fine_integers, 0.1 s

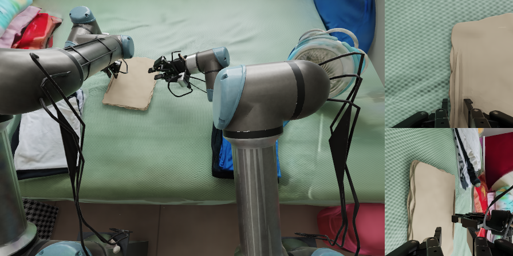R 688 186 104, 10 90 -42, 4 42 91, 40. L 744 400 28, 1 0 -100, -10 -99 0, 26. Camera 79 0 814, 45 2 -89, 2 -100 -1
68776,18610,10375,1303,25899,16587,3983,74431,39995,2756,31364,-1631,105,2579

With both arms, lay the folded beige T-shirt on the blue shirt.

68769,18618,10372,1308,25903,16582,4043,74454,39994,2730,31364,-1631,80,2545
